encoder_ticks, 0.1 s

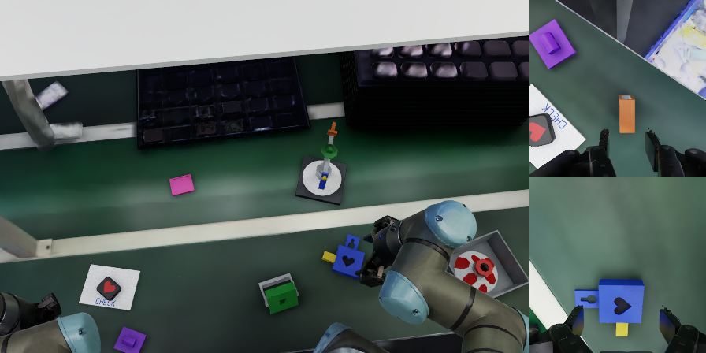R joints 52 -114 150 -123 -76 -102, 304 -242 79, 11 23 -97, -91 42 0, 78. L joints 101 -113 147 -125 -91 -22, 228 440 86, 1 0 -100, -56 83 -1, 40. Camera 72 2 1024, 43 -5 -90, -11 -99 0
2639,747,3751,651,1186,883,78,3199,759,3722,625,1015,1802,40

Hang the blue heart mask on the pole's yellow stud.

2639,747,3751,651,1186,883,78,3201,759,3723,626,1017,1804,40
